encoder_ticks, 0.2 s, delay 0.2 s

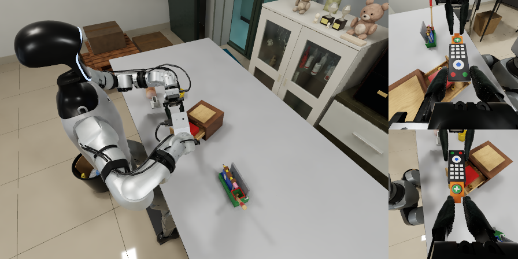R joints -19 -84 26 -28 53 33 43, 243 -113 142, 23 69 -69, 96 -28 4, 16. L joints -43 33 -36 13 -18 13 -77, 271 -6 133, -21 -84 -49, -96 26 -5, 38. Camera 63 -555 719, 31 59 -74, 89 -46 0
1830,1098,2344,1728,2656,2427,2536,16,1556,2425,1635,2196,1847,2191,1175,38

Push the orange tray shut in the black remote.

1917,1065,2320,1770,2641,2312,2571,0,1556,2425,1635,2196,1847,2191,1175,0
